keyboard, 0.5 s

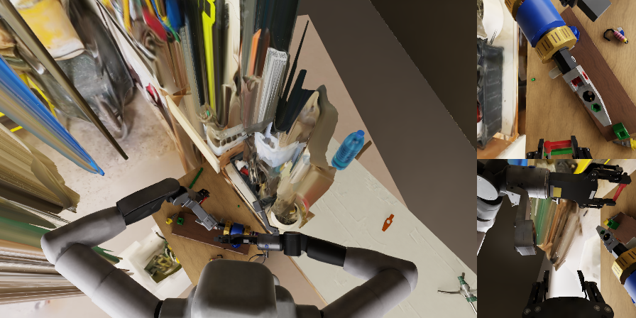R -58 1019 219, -98 19 8, 21 92 33, 44. L -138 1095 390, 25 94 24, -69 34 -63, 45. Camera 1202, 1 88 47, 100 -1 0

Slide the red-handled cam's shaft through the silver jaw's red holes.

L> d6 r49 s50 i5 e9 l17 x45
